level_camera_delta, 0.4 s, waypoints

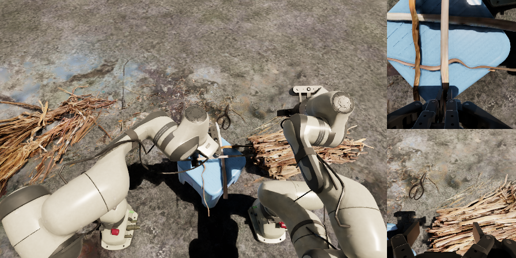R 442 804 556, 0 87 49, 100 -1 2, 88. L 4 871 366, 0 100 0, 11 0 -99, 10. Camera 1213, 0 86 51, 100 -1 0

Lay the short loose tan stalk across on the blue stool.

L538506471500503500490
